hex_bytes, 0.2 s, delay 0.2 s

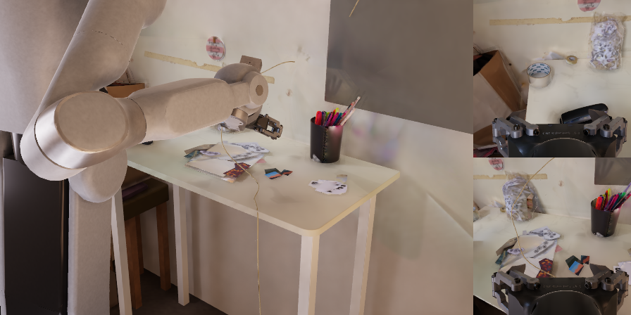R 33 453 1215, 12 58 81, 96 15 -25, 102. L -392 449 1551, 53 62 58, 73 0 -68, 102. Camera 596, 0 39 92, 100 0 0

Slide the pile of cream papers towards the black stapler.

71B7BC8297998119E400080D81E84A6C97D0923000
